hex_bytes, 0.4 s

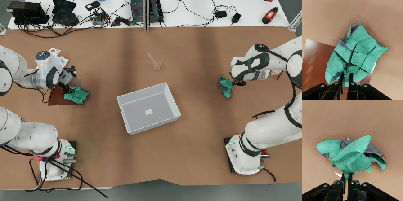R 561 1075 663, 0 100 2, -33 -2 95, 9. L -513 1075 598, 0 100 0, 32 0 -95, 9. Camera 1145, 1 90 44, 100 -1 0

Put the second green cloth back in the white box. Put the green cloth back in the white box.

8C580E4EE800800800FEDA1E98E365800800800FFF
